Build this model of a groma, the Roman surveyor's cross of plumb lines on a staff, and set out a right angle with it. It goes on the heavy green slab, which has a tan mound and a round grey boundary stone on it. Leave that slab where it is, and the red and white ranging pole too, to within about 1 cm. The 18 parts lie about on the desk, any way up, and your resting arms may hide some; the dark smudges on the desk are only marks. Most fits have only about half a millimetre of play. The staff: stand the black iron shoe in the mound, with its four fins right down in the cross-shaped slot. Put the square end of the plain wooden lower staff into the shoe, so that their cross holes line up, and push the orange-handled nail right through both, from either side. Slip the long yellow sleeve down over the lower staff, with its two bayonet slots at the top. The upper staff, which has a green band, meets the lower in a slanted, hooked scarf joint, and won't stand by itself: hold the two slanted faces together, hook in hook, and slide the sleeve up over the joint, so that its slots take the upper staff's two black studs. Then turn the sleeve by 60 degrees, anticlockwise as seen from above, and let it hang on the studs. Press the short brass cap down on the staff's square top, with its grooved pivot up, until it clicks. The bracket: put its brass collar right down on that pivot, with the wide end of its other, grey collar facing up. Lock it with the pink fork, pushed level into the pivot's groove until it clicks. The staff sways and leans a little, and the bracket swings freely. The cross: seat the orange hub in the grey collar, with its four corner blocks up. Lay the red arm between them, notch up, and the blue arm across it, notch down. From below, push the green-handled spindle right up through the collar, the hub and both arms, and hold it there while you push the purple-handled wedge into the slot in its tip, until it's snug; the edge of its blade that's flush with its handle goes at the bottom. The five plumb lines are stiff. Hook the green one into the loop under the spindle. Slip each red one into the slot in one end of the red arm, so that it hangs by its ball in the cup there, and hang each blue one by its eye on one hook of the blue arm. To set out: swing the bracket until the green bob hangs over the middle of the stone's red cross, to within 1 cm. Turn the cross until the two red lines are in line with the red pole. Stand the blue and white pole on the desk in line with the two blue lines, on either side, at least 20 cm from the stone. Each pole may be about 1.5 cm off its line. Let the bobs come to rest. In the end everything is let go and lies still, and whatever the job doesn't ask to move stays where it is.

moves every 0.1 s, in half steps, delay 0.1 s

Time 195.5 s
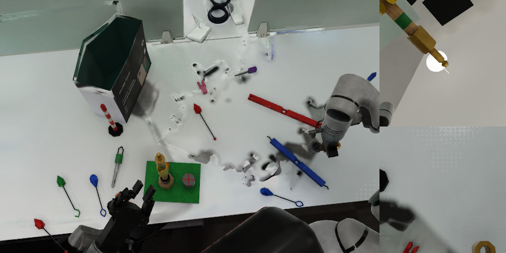C570 R598735322524597501517497401013e624644296 L482666279553459574426435518025e437659184

R450454492493462506490
R449456493493462506490
R451458494493464506490
R449458493493464506490
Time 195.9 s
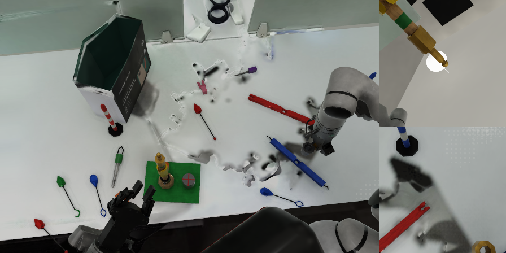C570 R588725319519598502544493410013e622640301 L482666279553459574426435518025e437659184

R449458493495462507490
R449458493495462507490
R449460493496464505490
R447460493495462507490
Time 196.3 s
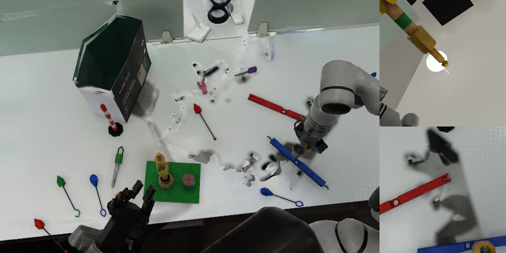C570 R578717317514599502567492426013e618636307 L482666279553459574426435518025e437659184

R447462493495462507490
R450462492498462506490
R448462491498462506490
R448464491498462506490
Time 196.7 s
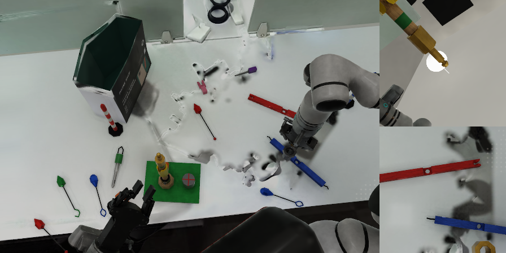C570 R567710315510600502585493448013e612633313 L482666279553459574426435518025e437659184

R447464493497462507490
R448466491497462507490
R448466491500462506490
R446468490500462506490
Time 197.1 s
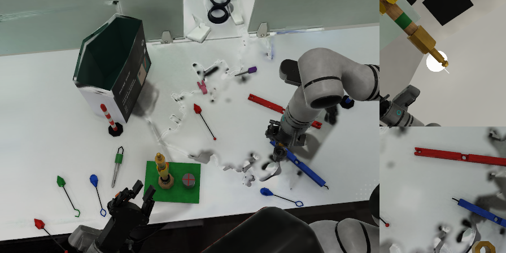C570 R558704313505600502596496471013e605631317 L482666279553459574426435518025e437659184

R446468490499462508490
R447468488500462506490
R449470489500462506490
R447470488500462506490
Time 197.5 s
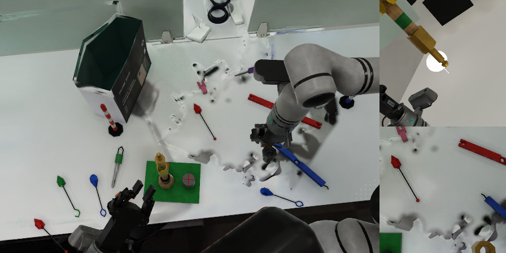C570 R547696311500600502600500503013e596628321 L482666279553459574426435518025e437659184

R447470488500462506490
R445470488502462507490
R447472486502464507490e460474508
R447472486502462507490e463474507
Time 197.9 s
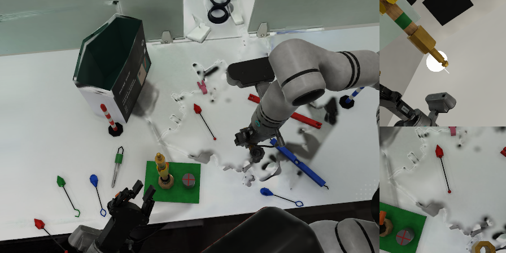C570 R536691308495600502595505531012e587625323 L482666279553459574426435518025e437659184

R449472489503462508490
R449474489504462506490
R447476486504462506490
R447476486504462506490
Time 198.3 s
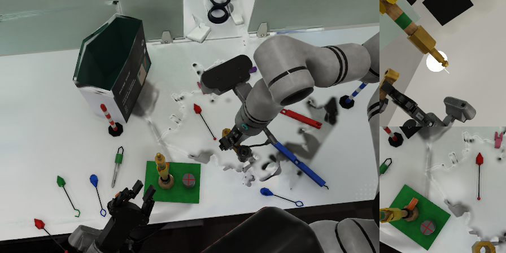C570 R525685306489599502582508557012e579621324 L482666279553459574426435518025e437659184

R449478487504464506490
R449478487504464506490
R447478486504462506490
R447480486506462507490
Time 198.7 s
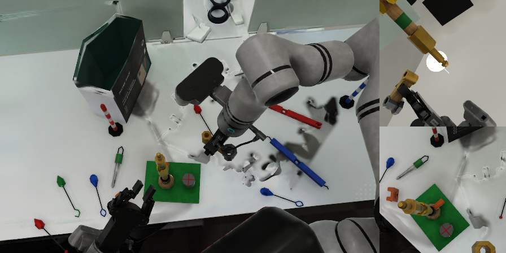C570 R515681304485599502562508578012e571619324 L482666279553459574426435518025e437659184

R448480485506464507490
R448482485506464507490
R447482486506464507490
R449484487506464507490
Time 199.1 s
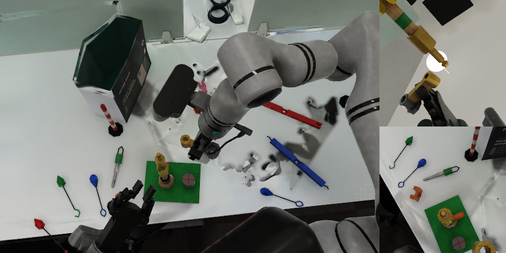C570 R505677302480598502538506592012e564617323 L482666279553459574426435518025e437659184

R468490490505480504490
R474492490503484503490
R471492491505478504490
R471492491505482504490
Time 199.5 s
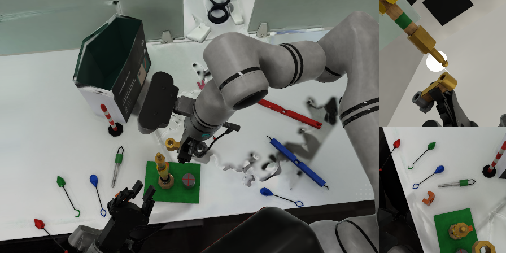C570 R498675300477597501520503598012e559616322 L482666279553459574426435518025e437659184

R478494491503486503490
R483502494501488503490
R487508495500492500490
R489510496500494500490
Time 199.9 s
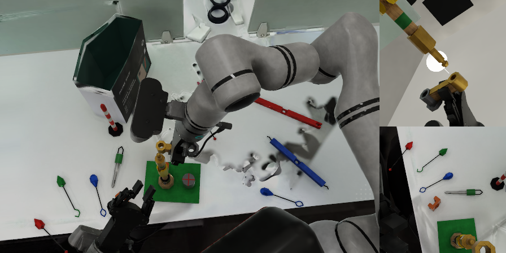C570 R494674299475597501510501599013e557616321 L482666279553459574426435518025e437659184

R489510494501492503490
R489510494501492503490
R493508495
R497504497
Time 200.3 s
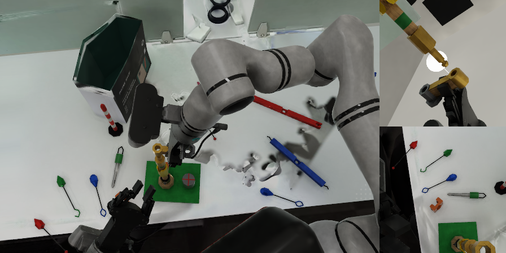C570 R492676299474597501505501600013e556617321 L482666279553459574426435518025e437659184

hold
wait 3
R499506497
R498512499
R500510500
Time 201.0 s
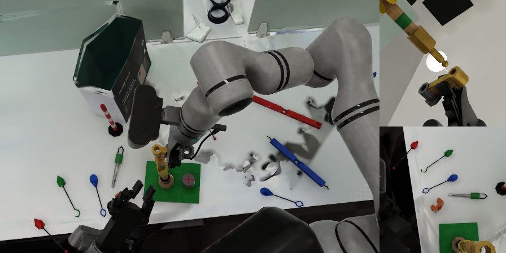C570 R492677299474596501505501600013e556618321 L482666279553459574426435518025e437659184

R501510498
R501510498
R501510498
R500510500
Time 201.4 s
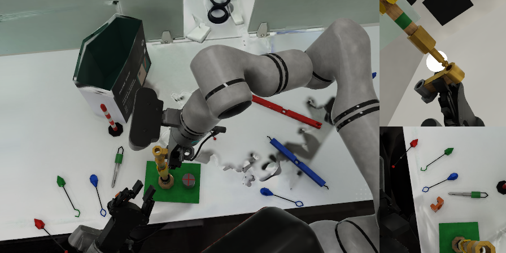C570 R492679299474597501505501600013e557619321 L482666279553459574426435518025e437659184

R500508500
R500506500
R499504497
R501504498
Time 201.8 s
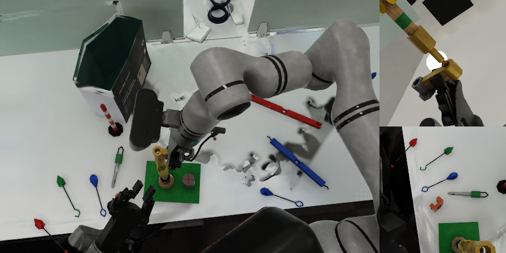C570 R492681299474596501505501600013e557620321 L482666279553459574426435518025e437659184

hold
hold
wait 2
R498510499501500498507
R500518500
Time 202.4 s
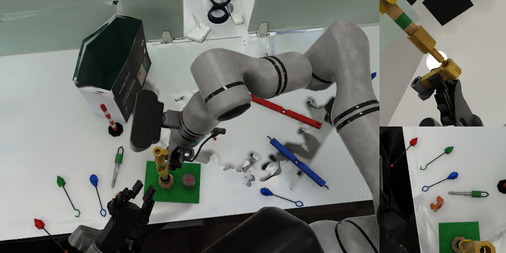C570 R492681299474596501505501600013e557621321 L482666279553459574426435518025e437659184

R500518500
R500518500
R501512498
R501510498497500501500
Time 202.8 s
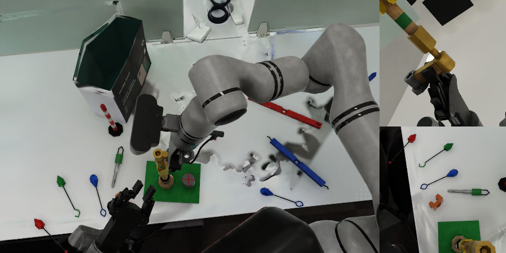C570 R492685299475597501505500600013e557623321 L482666279553459574426435518025e437659184

R500512500
R500512500
R500512500
R500514500
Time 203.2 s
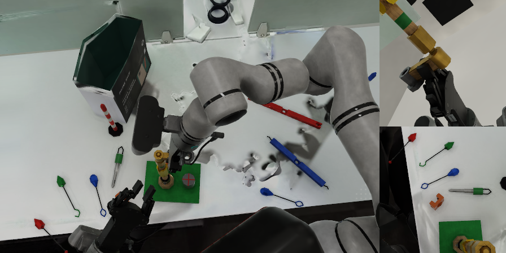C570 R492688299474597500505501600013e558625321 L482666279553459574426435518025e437659184

R500514500
R500508500
hold
hold
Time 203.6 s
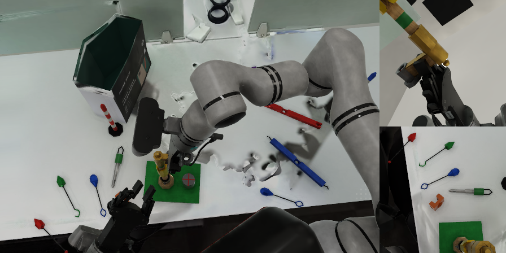C570 R491689299473596500505502600013e558626321 L482666279553459574426435518025e437659184

hold
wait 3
R503500499500500500515
R503500499500500500515
R500500500500500500510
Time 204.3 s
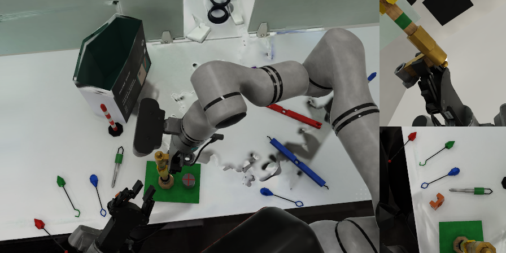C570 R492690299474596500505502600017e558626321 L482666279553459574426435518025e437659184

hold
hold
hold
R504478500
R510460502
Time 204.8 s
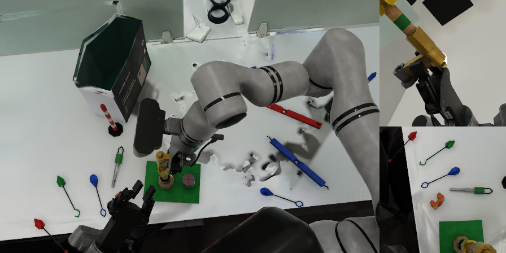C570 R492690299474596500505502600026e558626321 L482666279553459574426435518025e437659184

R509450504
R512450502
R516458525508486497500
R521468551516472491500
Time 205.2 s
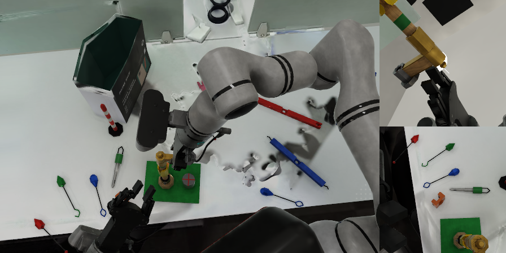C570 R495682298474597499505502600026e559621321 L482666279553459574426435518025e437659184

R523472562519472488500
R523472562518472487500
R523480562518472487500
R523486562518472487500
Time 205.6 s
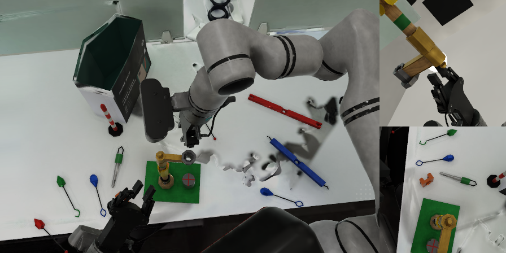C570 R500676311483598507478489597026e560614322 L482666279553459574426435518025e437659184

R523494562519472488500
R523498564519472490500
R523504564518472487500
R524510567518472487500
